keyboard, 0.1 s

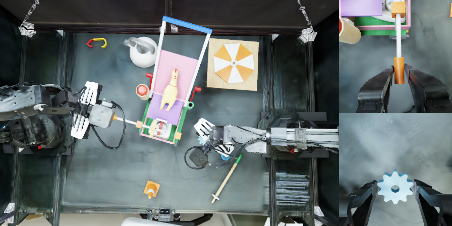R 151 794 -28, -14 99 -8, 72 5 -69, 50. L -173 635 42, 48 87 -13, -26 0 -96, 14. Camera 855, 2 100 8, 100 -2 0

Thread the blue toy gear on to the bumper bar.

R> a12 r20 s13 k3 e1 j6 x14 L> x14
